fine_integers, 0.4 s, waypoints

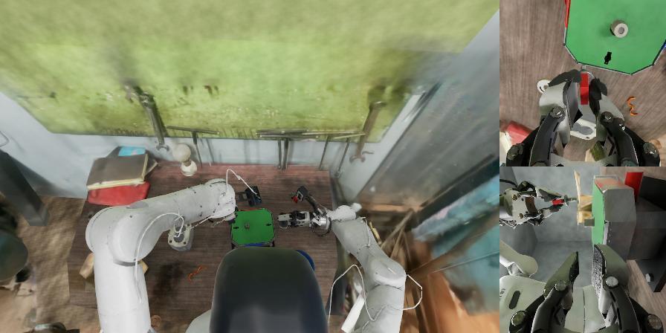R 454 -117 120, 1 100 -3, 0 -3 -100, 14. L 447 66 177, 15 -13 -98, -94 -32 -10, 8. Camera 78 20 1211, 49 -1 -87, 1 -100 2
45376,-11720,11993,-16040,43,-64,1434,44706,6639,17675,25151,-18230,3126,809

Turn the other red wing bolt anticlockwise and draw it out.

45357,-11738,11983,-16044,39,-59,1350,48850,8948,16218,26737,-13791,7501,0
